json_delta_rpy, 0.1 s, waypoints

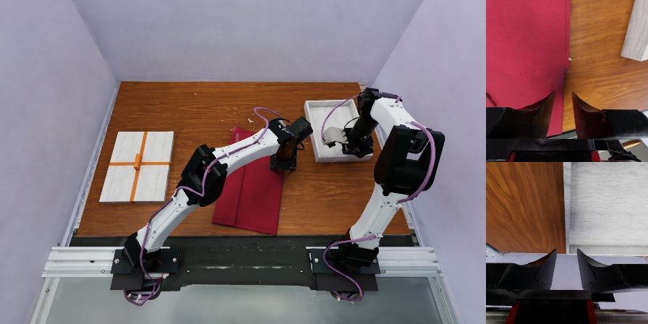R 368 -403 75, -1 0 -100, 100 7 -1, 44. L 310 -139 29, 25 -20 -95, -14 -97 17, 37. Camera -118 20 844, 49 -1 -87, 0 -100 2

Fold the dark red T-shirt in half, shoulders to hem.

{"right": {"position": {"x": 0.9, "y": 0.1, "z": 0.8}, "rotation": {"roll": -0.2, "pitch": 0.5, "yaw": 0.1}}, "left": {"position": {"x": 3.4, "y": -4.8, "z": -5.5}, "rotation": {"roll": -0.7, "pitch": -0.4, "yaw": 0.1}, "grip": 0.42}}
